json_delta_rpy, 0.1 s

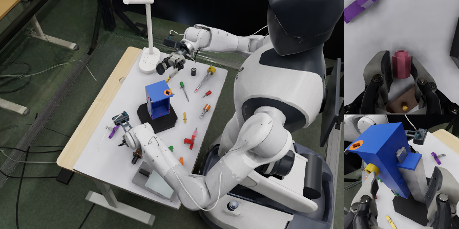R 441 -38 248, 28 95 -13, 91 -31 -29, 70. L 517 197 22, 41 -31 -86, -60 -80 -1, 26. Camera 110 743 1244, 19 -51 -84, -94 -35 0

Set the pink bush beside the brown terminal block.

{"right": {"grip": 0.55}, "left": {"position": {"x": 0.1, "y": -0.1, "z": 0.5}, "grip": 0.00}}
